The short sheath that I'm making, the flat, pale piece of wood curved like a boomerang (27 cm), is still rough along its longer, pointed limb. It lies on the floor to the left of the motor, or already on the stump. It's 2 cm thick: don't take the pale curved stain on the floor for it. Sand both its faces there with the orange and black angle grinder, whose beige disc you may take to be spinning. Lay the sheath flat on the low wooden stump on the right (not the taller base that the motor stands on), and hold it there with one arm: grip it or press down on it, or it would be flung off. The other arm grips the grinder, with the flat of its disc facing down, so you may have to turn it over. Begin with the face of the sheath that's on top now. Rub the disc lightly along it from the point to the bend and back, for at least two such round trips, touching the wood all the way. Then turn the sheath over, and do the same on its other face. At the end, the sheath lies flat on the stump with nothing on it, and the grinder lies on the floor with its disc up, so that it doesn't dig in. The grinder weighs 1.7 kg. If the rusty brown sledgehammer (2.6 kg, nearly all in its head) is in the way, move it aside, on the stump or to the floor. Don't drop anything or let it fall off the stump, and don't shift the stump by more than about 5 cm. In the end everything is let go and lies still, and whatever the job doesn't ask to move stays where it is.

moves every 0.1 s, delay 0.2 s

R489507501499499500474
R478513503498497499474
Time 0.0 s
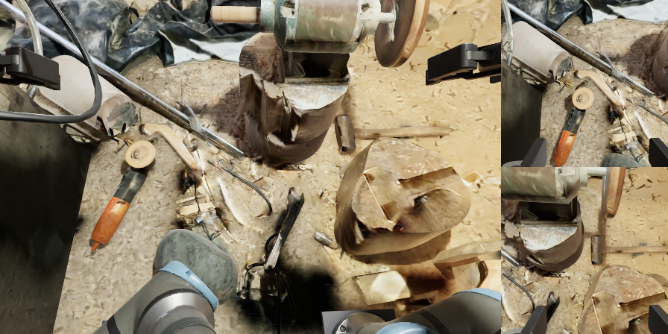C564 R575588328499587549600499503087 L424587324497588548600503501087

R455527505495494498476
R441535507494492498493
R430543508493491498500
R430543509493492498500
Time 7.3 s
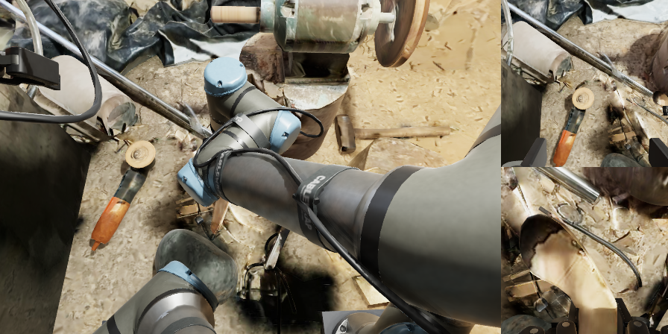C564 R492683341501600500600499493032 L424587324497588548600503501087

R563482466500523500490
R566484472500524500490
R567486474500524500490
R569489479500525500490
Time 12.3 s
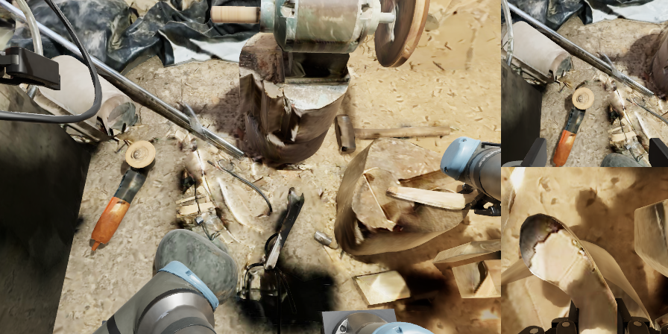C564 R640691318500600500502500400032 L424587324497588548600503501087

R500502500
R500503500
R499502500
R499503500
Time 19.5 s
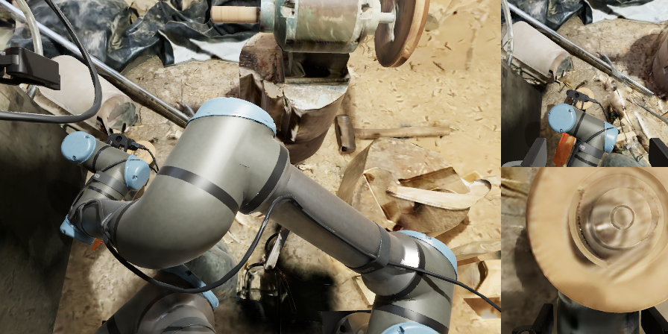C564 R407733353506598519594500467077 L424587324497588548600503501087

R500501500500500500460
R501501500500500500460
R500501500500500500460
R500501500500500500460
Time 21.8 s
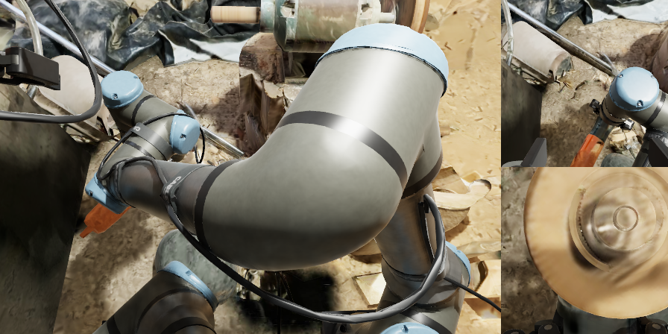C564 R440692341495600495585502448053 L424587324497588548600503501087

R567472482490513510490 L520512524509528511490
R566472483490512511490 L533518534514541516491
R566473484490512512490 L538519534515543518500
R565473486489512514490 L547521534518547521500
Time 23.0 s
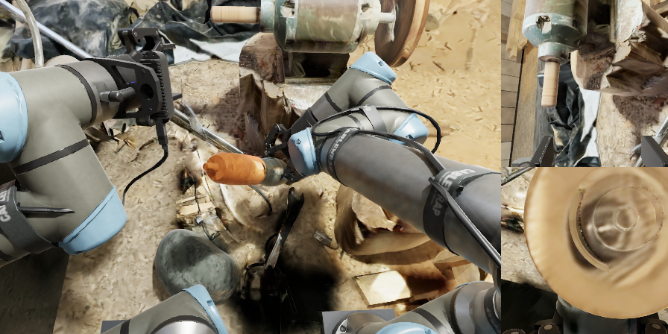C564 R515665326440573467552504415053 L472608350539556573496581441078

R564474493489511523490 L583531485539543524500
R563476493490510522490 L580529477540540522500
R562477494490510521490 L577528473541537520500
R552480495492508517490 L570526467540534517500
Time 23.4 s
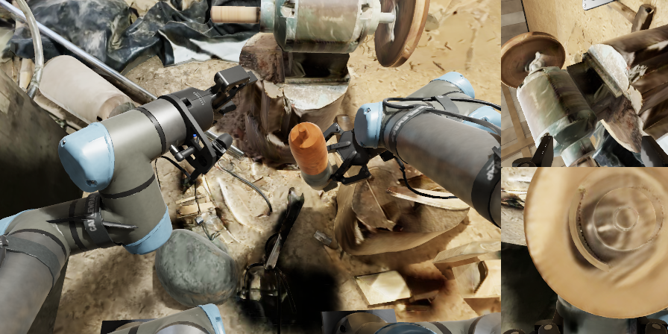C564 R539657322419548467539504408053 L503619347564539566447585500078

R544483496493507514490 L566525464540532515500
R528489498495505510490 L558522463537528513500
R520493498497503507490 L553520463536525510500
R508497499499501503490 L543517465532521507500
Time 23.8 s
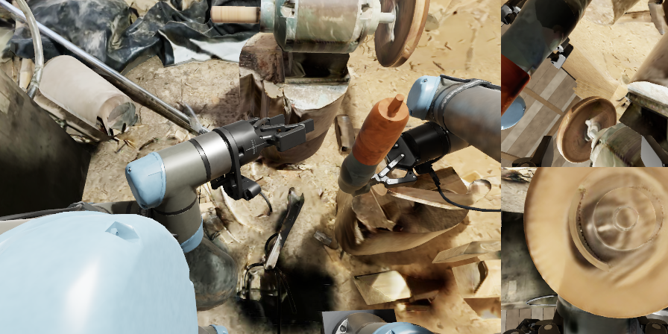C564 R558650321408526472529501404053 L529628336582526551444555563078

R504498500 L538515467529520506500
L529512472524516504500
L525510476521513503500
L516507483514508501500
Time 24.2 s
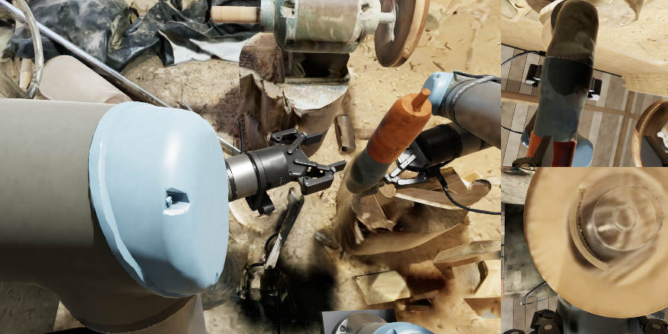C564 R561649320406522473528500404053 L544634325591518537460522589078

L511504488509506501500
L504502495504503500500
L502501498
hold
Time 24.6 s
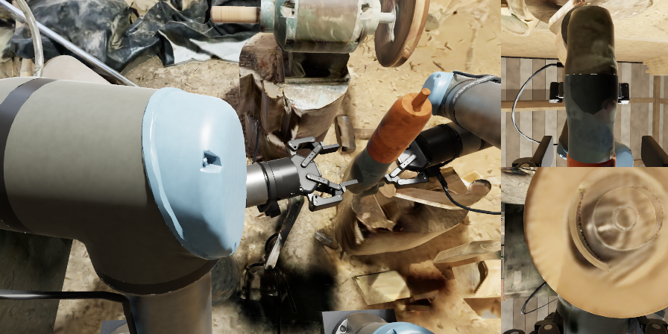C564 R561649320406522473528500404053 L551637318595514528472501596078

hold
hold
L506501501
L511502502
L523504505
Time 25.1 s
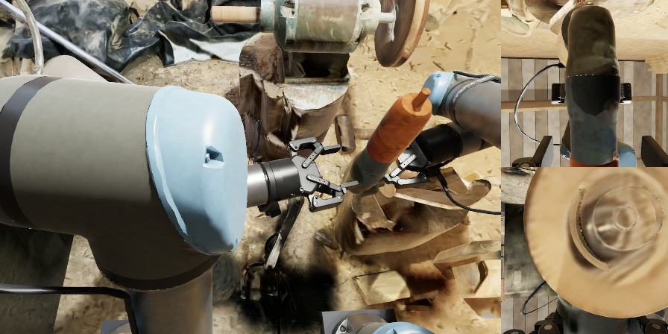C564 R561648320406522473528500404053 L551637318595514527472500596078

L530505507500500501500
L533506508
L529505507
L523504506
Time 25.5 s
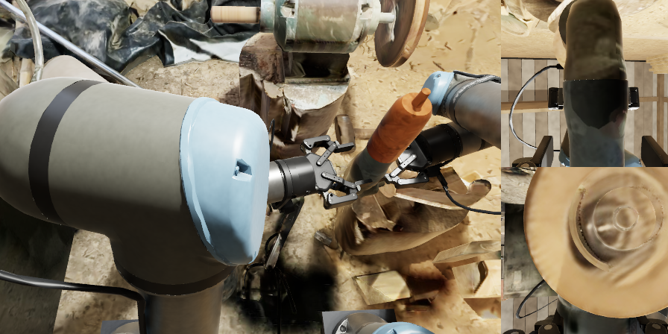C564 R561648320406522473528500404053 L560638320595514527473500596078

L519503504
L512503503
L508502502
L503501501
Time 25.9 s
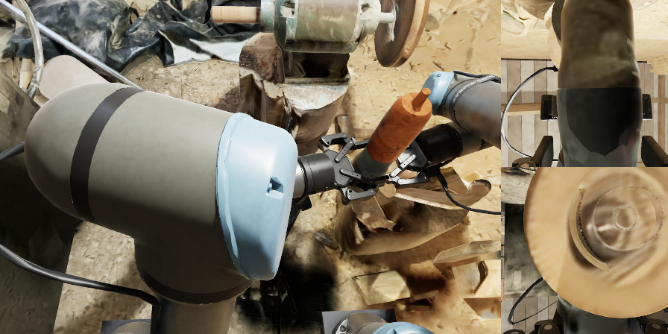C564 R561648320406522473528500404053 L568640322595514527473499596078

hold
hold
hold
L500501500500500500460
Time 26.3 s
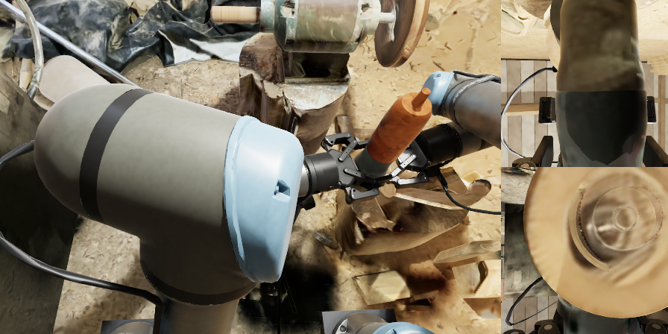C564 R561648320406522473528500404053 L570640323595514527473499596078

L500500500500500500460
L500500500500500500460
L500500500500500500460
L499499499500500500460
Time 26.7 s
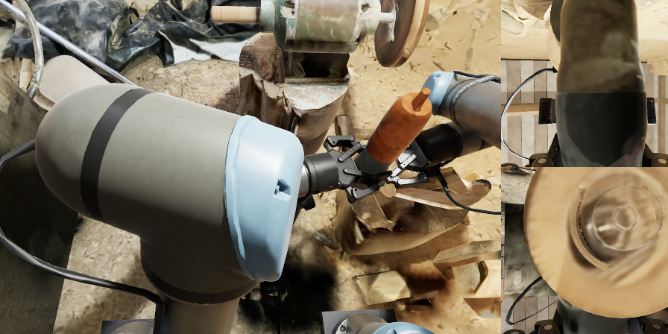C564 R561648320406522473528500404053 L569640323595514527472500596057

L499499499500500500460
L499499499500500500460
hold
hold
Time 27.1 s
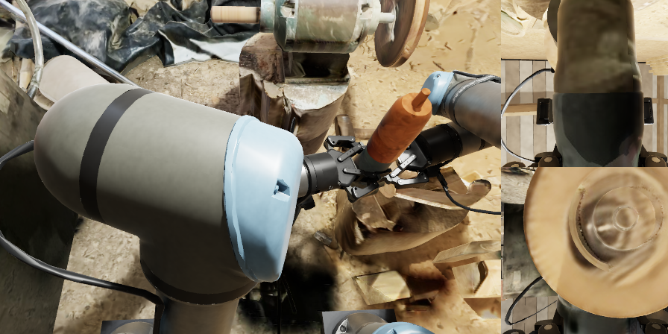C564 R561648320406522473528500404053 L569640323595514528472500596053

R500500501500501500524
R500500501500501500524
R502500501500501500524
R503501500500500500517
R517498503500499500505
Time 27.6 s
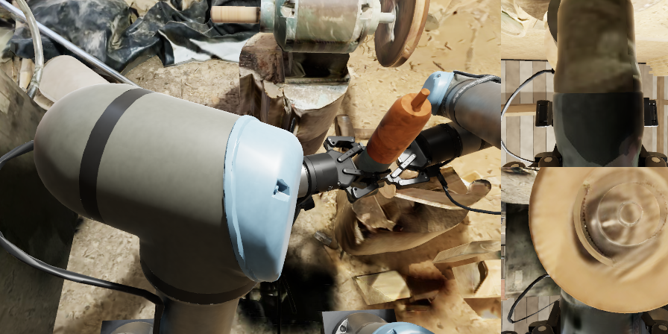C564 R561648321406522474527500404060 L569640323595515528472500596053

R529495507
R547492512
R555490514
R568499508514503501484
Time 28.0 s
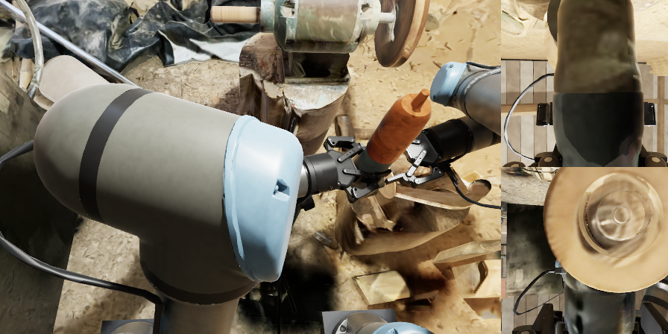C564 R566647322406522473528500404077 L569640322595515528472500596053

R574510500528505502484
R578518494539507503485 L499500502499498502490
R578517496539506504500 L498499503498496504490
R578517495539506504500 L498500504496490510490
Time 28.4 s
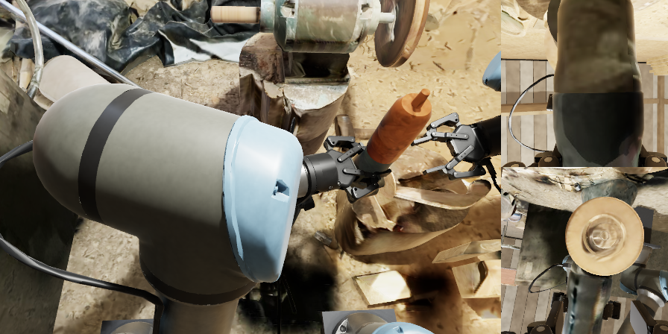C564 R593646326405525482523522405062 L569640323595515528472500596053

R579517496539506504500 L498501503495486514490
R578517495539507503500 L496502503492481518490
R578516495539507504500 L495502504490477520490
R578516495538507504500 L494502504487472521490
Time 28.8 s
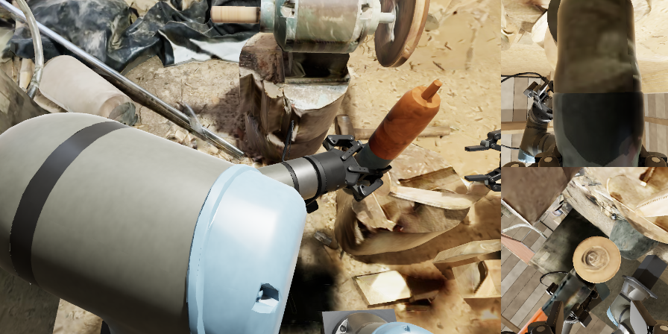C564 R622651325403523503514567427061 L568640324587529539459500591053

R579517495539507504500 L493501505485469521490
R574519495537506503500 L492500507483466518490
R570521495535506503500 L492500507482464516490
R549532496526504503500 L492500506482460511490
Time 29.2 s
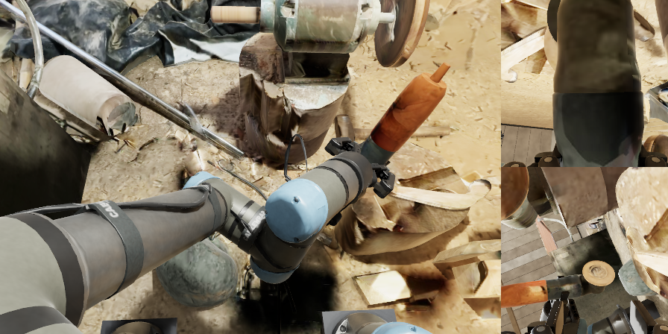C564 R651656324403511521504595468061 L565641326558558558429500570053

R533542497518503502500 L491500506482458509490
R510553499508501501500 L491499507486456504490
R501557500 L490501508489455503490
R493555500 L490503507495454501490
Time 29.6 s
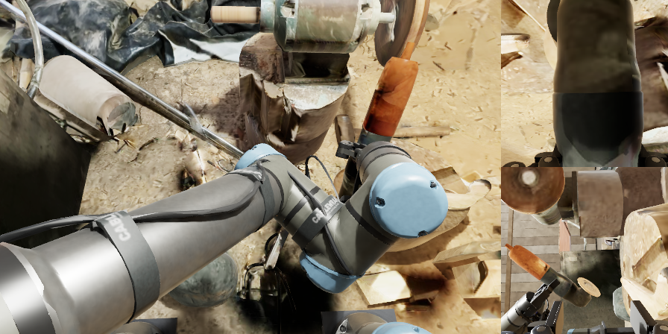C564 R668667324404500528500600499061 L562641329517578561403501526053

R493551501 L490503507498454500490
R495537500 L491504507499455500490
R496526500 L491504507499455500490
R498512499 L492505507498456499490
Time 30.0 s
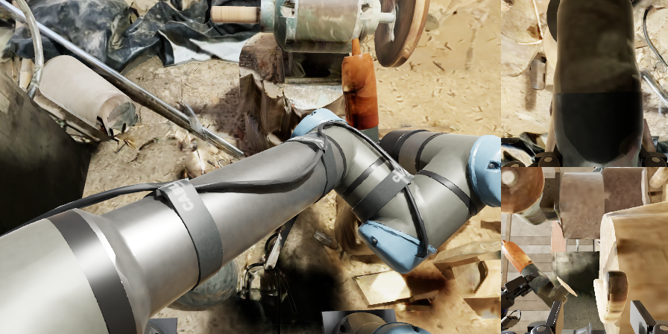C564 R667683324404500528500600500061 L559642331486582555403500475053

R498508499 L491506506498457498490
R499504498 L492507506497460496490
R499504498 L492508505496462495490
R499504498 L493508505496465494490
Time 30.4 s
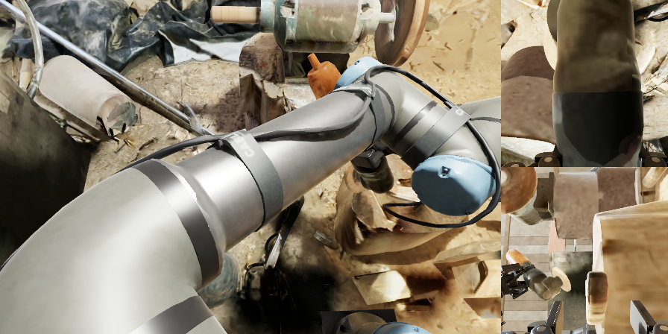C564 R667689325404500528500600500061 L556643333460584537432500426053

R499504499 L494508505497467494490
R499502499 L496506503499481497490
L498503501500492499490
hold
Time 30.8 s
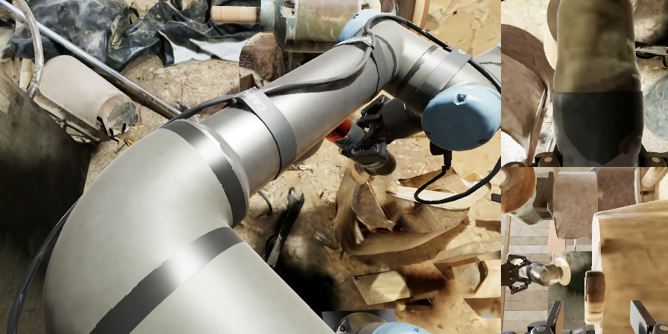C564 R666690325404500528500600500061 L553646335456589511476500403053

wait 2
R496500502
R491500504
R482499508
R476497510
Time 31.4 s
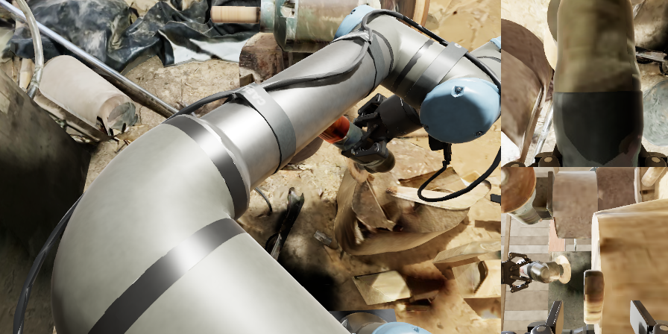C564 R665690325404500528500600500061 L553646335456589509480500402053

R476497509500499500500
R480498508
R487499505
R491499504
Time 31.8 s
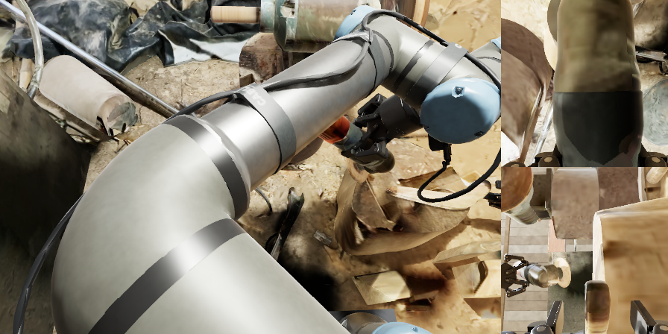C564 R657690327404500528499600500061 L553646335455589510480500402053

R496499502500500500460
R498499501500500500460
R500499501500500500460
R500499500500500500460
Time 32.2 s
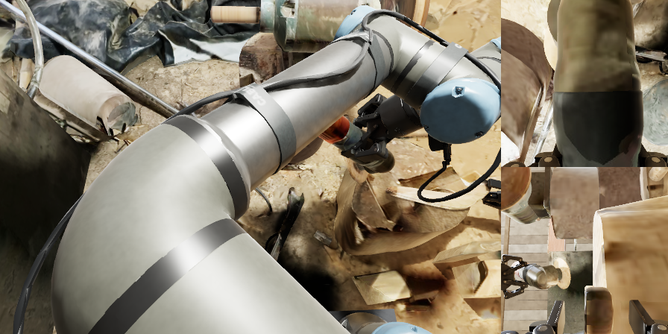C564 R654690328404499527499600500051 L553646335455589510480500402053

R500499501500500500472
R500499501500500500476
R500499501500500500476
R500499500500500500476
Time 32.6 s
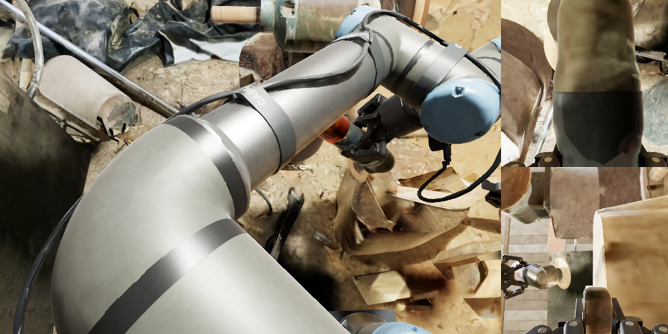C564 R654690328404499527499600500023 L553646335455589510480500402053

R500500500 L509502497
R500501500 L517504494
L535509488499500499490
L546513484499500498490
L551517482499500496490
